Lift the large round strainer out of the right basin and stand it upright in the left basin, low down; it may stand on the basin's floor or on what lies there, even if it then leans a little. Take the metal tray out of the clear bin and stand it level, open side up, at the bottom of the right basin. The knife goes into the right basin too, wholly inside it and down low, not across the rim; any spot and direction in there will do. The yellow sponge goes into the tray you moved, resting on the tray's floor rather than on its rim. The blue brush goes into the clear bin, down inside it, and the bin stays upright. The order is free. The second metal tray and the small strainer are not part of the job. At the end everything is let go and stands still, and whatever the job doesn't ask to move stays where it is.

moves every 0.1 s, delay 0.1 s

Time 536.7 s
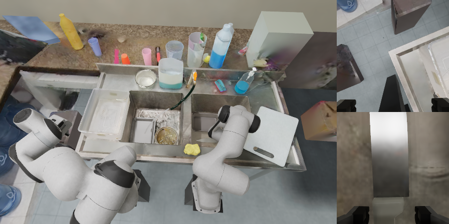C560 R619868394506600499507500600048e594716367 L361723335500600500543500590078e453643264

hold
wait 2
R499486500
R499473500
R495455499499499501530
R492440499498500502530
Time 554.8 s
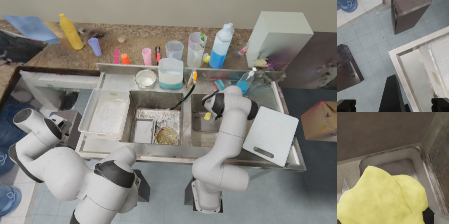C560 R586832430473596503530506595054e579688368 L361723335500600500543500590078e453643264

R501543509507503501500
R501534508506502501500
R502537508505502501500
R502539509505501501500
R502541510504501501500
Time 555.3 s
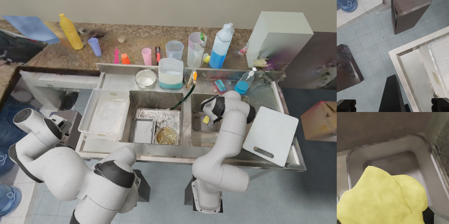C560 R586845430473596505531504595054e582700370 L361723335500600500543500590078e453643264

R501535510504501501500
R501532509504501501500
R502527510504500500500
R502523510504500500500
R502519510504500500500
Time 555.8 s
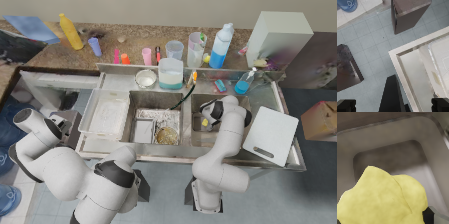C560 R585858430473596506532504595054e583712371 L361723335500600500543500590078e453643264

R502516509504500500500
R501513509504500500500
R501510508504500500500
R502509508504499500500
R502509507503499500508
